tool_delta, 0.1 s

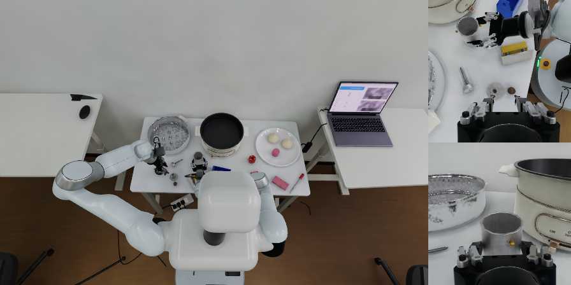R -87 1426 702, -13 42 90, 99 -1 14, 66. L -261 1263 549, 25 97 7, 25 1 -97, 35. Camera 1465, 1 86 50, 100 -1 0

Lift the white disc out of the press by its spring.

R499497499501500500459 L500500500500500500501
